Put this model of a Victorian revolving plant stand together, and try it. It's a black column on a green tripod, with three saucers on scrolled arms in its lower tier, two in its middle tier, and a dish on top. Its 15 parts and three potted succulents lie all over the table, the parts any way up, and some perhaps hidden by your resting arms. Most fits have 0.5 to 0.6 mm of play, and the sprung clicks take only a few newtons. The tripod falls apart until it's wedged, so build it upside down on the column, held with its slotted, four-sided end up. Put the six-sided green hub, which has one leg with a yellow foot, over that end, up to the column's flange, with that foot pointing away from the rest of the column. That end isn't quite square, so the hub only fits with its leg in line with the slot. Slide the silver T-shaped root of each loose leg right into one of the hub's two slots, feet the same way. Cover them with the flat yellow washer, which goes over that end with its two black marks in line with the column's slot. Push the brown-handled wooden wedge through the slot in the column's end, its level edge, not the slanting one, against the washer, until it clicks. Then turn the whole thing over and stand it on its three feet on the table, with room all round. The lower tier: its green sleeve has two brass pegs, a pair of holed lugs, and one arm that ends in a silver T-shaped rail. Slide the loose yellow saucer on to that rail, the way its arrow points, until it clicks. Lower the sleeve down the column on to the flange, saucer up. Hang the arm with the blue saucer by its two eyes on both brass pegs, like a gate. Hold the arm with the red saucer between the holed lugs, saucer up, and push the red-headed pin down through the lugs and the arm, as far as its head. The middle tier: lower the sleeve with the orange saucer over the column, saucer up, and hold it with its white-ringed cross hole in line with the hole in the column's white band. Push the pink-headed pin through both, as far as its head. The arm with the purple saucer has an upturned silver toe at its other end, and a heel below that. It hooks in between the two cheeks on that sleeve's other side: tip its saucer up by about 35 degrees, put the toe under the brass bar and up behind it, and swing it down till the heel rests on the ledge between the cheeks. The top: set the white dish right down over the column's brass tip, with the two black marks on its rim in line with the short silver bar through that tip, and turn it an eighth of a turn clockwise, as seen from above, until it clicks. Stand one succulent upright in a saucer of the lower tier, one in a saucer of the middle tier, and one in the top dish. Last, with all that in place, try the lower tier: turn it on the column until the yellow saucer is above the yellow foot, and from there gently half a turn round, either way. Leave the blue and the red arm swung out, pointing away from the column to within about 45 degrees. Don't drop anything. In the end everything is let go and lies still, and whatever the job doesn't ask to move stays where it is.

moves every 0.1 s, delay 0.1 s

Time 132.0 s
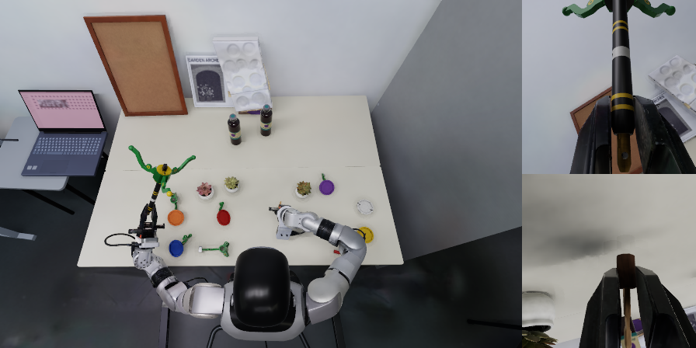C563 R519750336480584550402480493012e569698290 L420695319523439576583553517015e441724255

R495500520515491491490
R496500518513492492490
R497500511509495495490
R497499509507496496490
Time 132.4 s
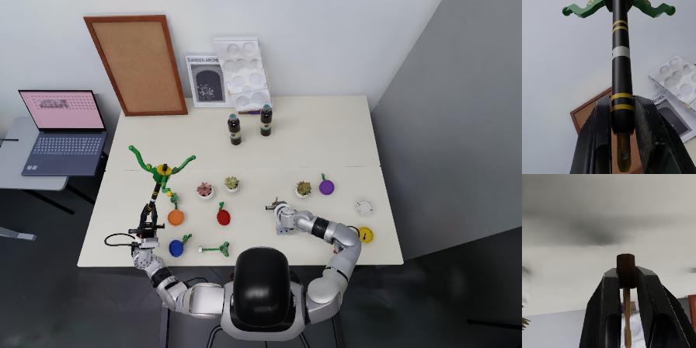C563 R518750341481579558402490483012e567698292 L420695319523439575583553517015e441724255

R497498510507496496490
R496498511508495496490
R496498512508495495490
R496498511508495495490
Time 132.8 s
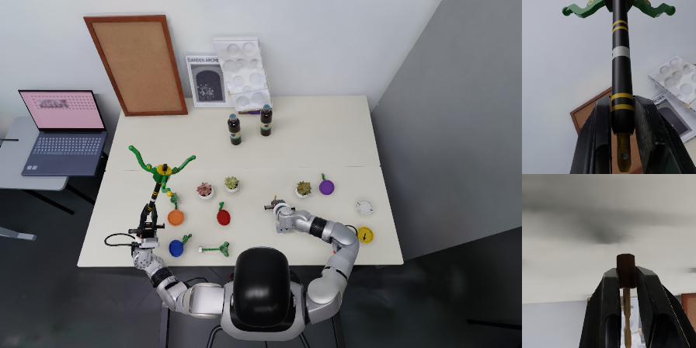C563 R517750343482576562403495478012e565699293 L420695319523439575583553517015e441724255

R497498510507496496490
R499498506505498498490
R499498504503499499490
R498497503
